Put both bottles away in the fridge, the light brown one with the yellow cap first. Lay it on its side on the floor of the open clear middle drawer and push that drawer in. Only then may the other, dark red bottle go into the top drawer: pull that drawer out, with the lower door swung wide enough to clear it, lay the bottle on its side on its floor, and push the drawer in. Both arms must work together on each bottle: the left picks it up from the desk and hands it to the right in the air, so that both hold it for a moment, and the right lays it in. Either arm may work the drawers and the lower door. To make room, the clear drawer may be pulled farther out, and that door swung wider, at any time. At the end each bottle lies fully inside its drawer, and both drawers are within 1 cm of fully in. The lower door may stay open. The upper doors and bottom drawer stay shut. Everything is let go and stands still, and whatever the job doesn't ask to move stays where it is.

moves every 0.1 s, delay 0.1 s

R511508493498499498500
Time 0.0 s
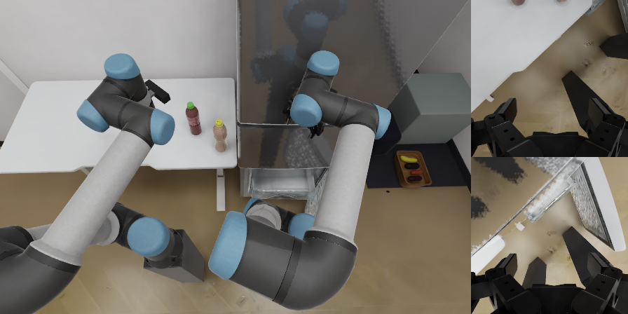C561 R555690384500600500575500434085 L429687379500600502576501434085

R536527476494498493500
R563549451488497488500
R574561431483496486500
R564558426481495489500
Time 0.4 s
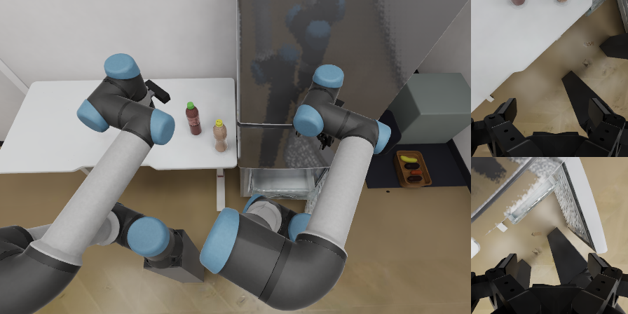C561 R569701373509599490576487436085 L429687379501600502576501434085

R541541443485496493500
R518520470492498498500
R504506491
R499502498
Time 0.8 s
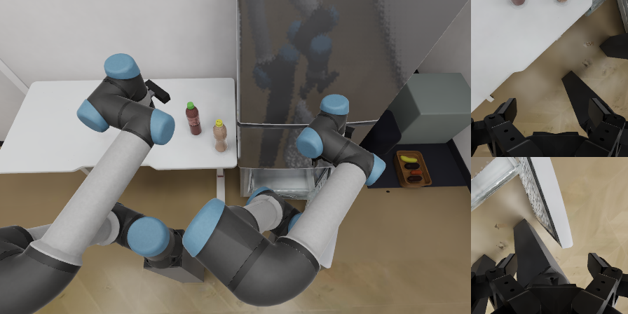C561 R583713355518595476577471443085 L429687379501600502576501434085

R499502499
R499502499
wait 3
R501503501
R505508504499497501500
R511517509498494503500
R516527513496489505500
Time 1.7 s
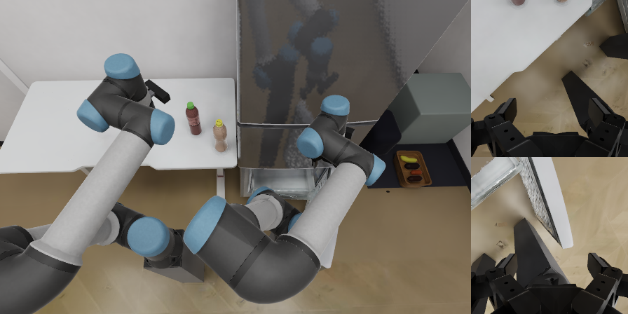C561 R584716356517595475579472446085 L429687379501600502576501434085

R520537515495487507500
R523546515494484509500
R525554514494482510500
R524562511494480512500
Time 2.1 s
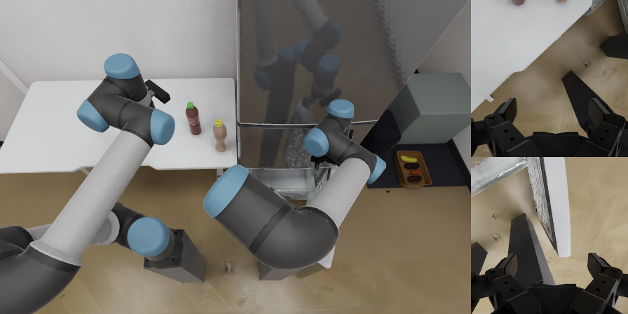C561 R591729360513595472589476460085 L429687379501600502576501434085

R522567507495478513500
R519570502495478514500
R515572497495477514500
R509572491496477514500
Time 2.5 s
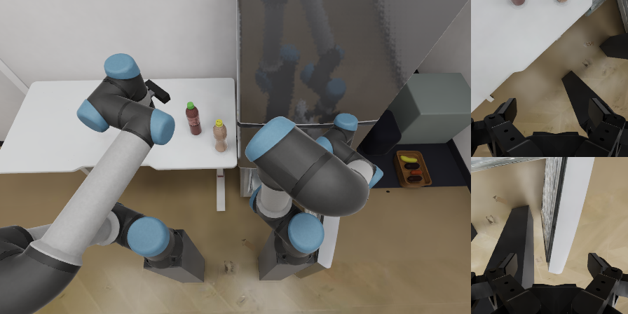C561 R599753362506595469599490487085 L429687379501600502576501434085

R504569487497477515500
R499565483498478515500
R495560481498479514500
R491554479499481513500
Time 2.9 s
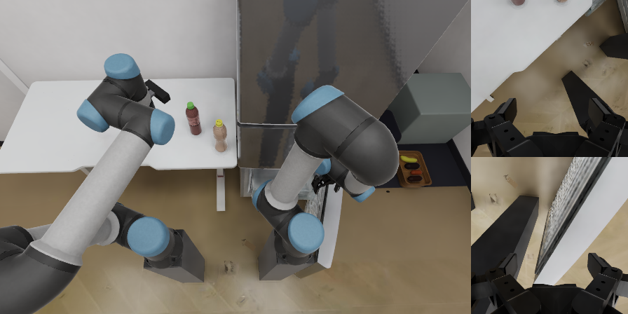C561 R600780357497594466598510519085 L429687379501600502576501434085

R490546481499483512500
R489538482500485511500
R489530485500488509500
R491521488500491507500
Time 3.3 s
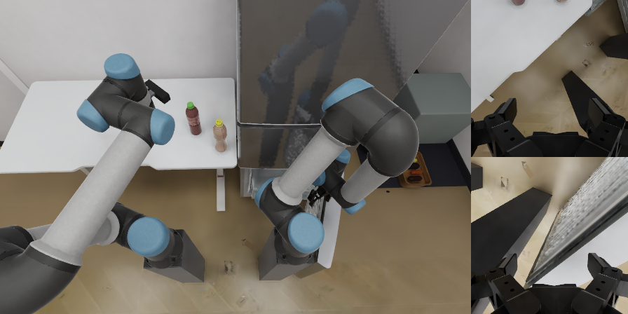C561 R596793351491593464591522536085 L429687379501600502576501434085

R494513493500495504500
R498505497500497502500
hold
hold
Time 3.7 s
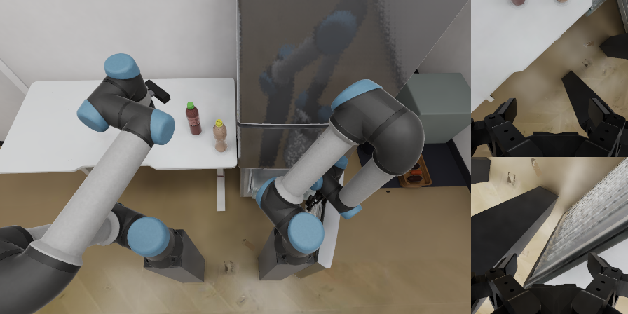C561 R594798348489593464587527542085 L429687379501600502576501434085

hold
hold
R502506500501493503500 L503504503502500499500
R503511499502486506500 L507509505504500497500
R503515499503480508500 L510512507505499496500
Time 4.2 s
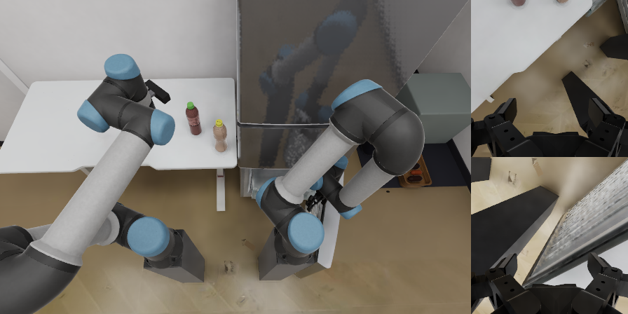C561 R594799348489593464584528546085 L430688379501600503576501434085

R503514500503479508500 L510512507505499496500
R504514500502479508500 L510511508505499497500
R505514500502479508500 L510511507505500497500
R505515499502480508500 L510511507505499496500
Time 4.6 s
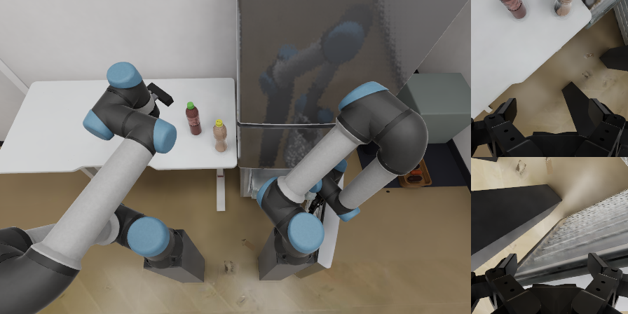C561 R595804348489593464566534567085 L433692382506599509576501435085

R505515499502480508500 L510512507505499496500
R506514498502481508500 L510512508505499496500
R508513498502481507500 L510512507505500496500
R509511498502485506500 L510511507505500496500
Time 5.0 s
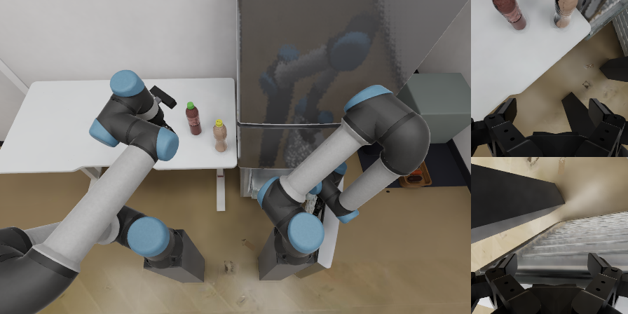C561 R597809347489593464541537583085 L437697385511598516577501436085

R509511498501488504500 L510511507505499496500
R509508498501492503500 L510511508505499497500
R509507498500493502500 L510512507505499496500
R509503498500496501500 L510512507505500496500
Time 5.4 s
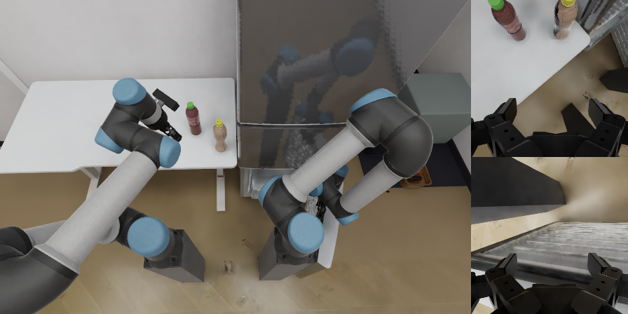C561 R600812347489593464529537588085 L440700387515597521578502437085

R509503498 L510512507505500496500
R508501498 L510512507505499497500
R508501498500498500500 L511512507504499497500
R508500498501497500500 L510512507504499497500
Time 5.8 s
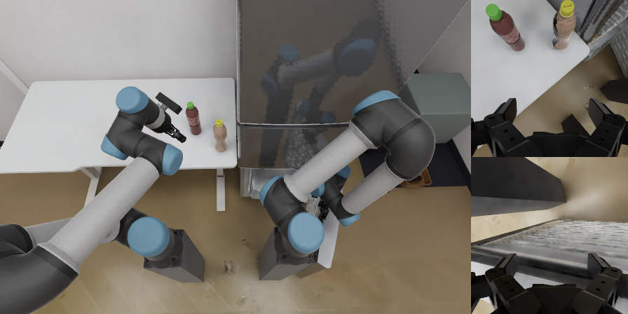C561 R602813346489593464527537589085 L444705390520594527578502438085

R509500498501497500500 L510512508505500496500
R510500498501497500500 L510512507505500496500
R510500497500496500500 L510512507505499496500
R512500497500496500500 L510512507504499497500
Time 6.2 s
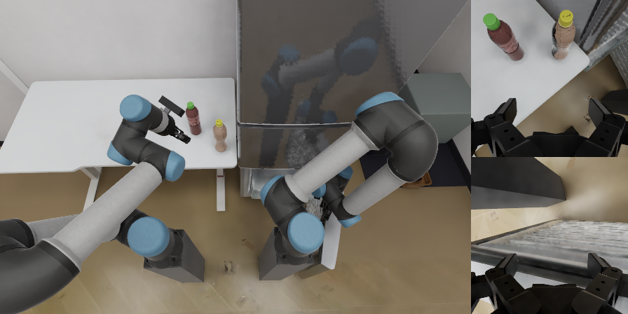C561 R605813345491593465523537590085 L447709392524591533579502438085

R513501497500496500500 L510513508505499497500
R514501497501495500500 L510512508505500497500
R514500497501494499500 L510513507505500496500
R515500497501494499500 L510512507504499496500
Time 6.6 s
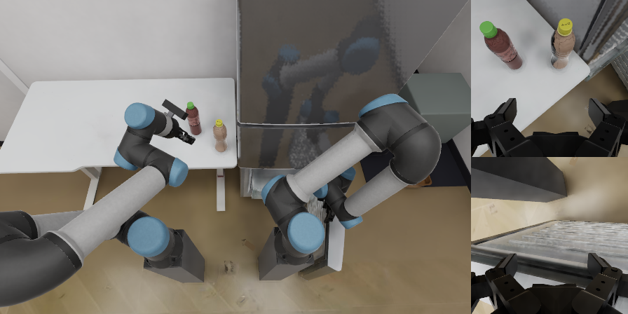C561 R609813344493593465518536592085 L451713395528588539579502439085

R516500498500495499500 L510513507504499496500
R517501498500494500500 L510512507505499497500
R518500498501494500500 L510512507505500497500
R518500498501493500500 L510512507505500497500
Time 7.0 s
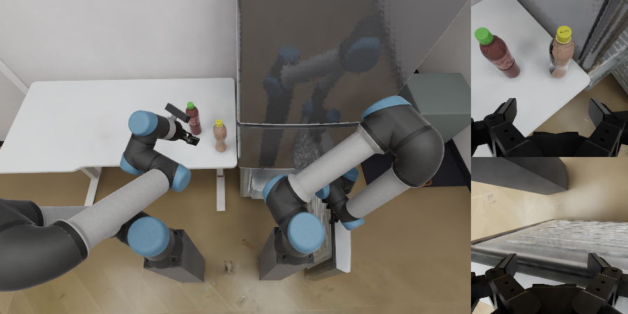C561 R615813343496594465511535593085 L455717397531584544580502440085

R518500498501494500500 L510512508504499496500
R518500499501493500500 L510512507504499496500
R518500499501494500500 L510512507504499497500
R518500500501493499500 L510512507505500497500
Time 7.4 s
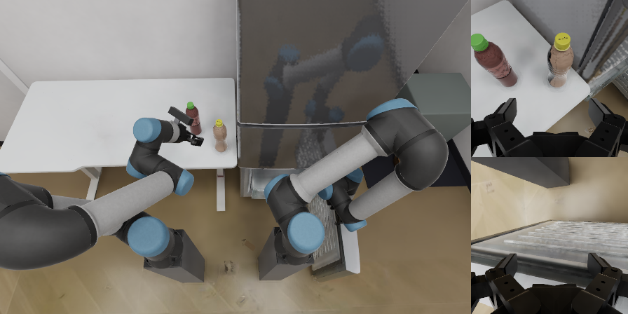C561 R620813342498594466503534594085 L458721400535580549580501441085

R518501500501494499500 L510513507505499497500
R517501500501493500500 L509512507505499496500
R518501500501494500500 L509512507505499497500
R517500501501493500500 L509512507505500497500
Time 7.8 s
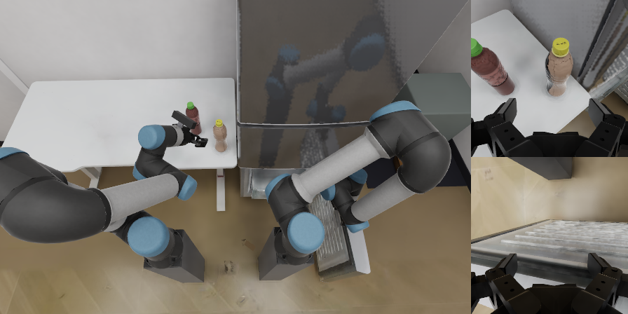C561 R626813341501594467495533594085 L462725403538575554581501442085

R518500501501494500500 L510512507504500497500
R517500502501493500500 L509512507504500497500
R518500502501494500500 L509511506504499497500
R517500503501493500500 L508510505504499497500
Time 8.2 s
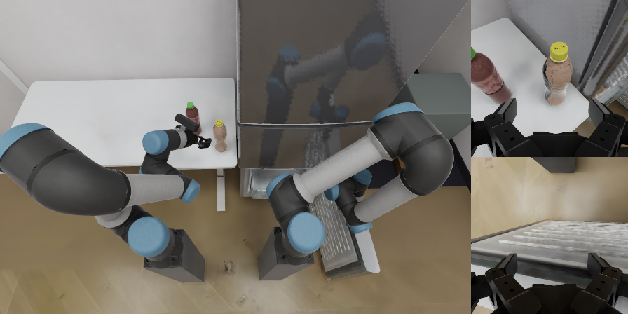C561 R632813342504595468488532594085 L465729405541570558581501442085

R517500503501494500500 L508509505503499497500
R516500503501494500500 L506508505503500498500
R515500503501494500500 L506508504503500498500
R512499503501495500500 L505507504503500498500
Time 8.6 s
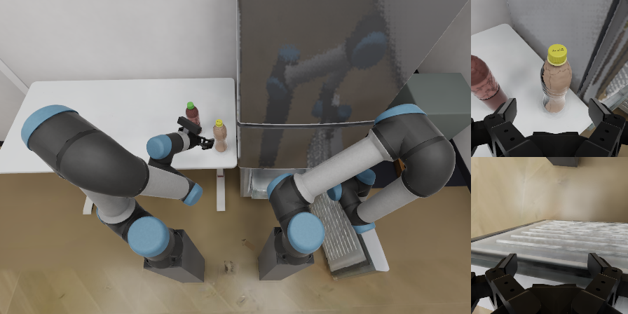C561 R638813342506595470480531593085 L468732407543566562582501442085

R509497502500496500500 L505507503
R505494501 L505506503502500499500
R503491501 L505505503502500499500
R499488500 L504504503
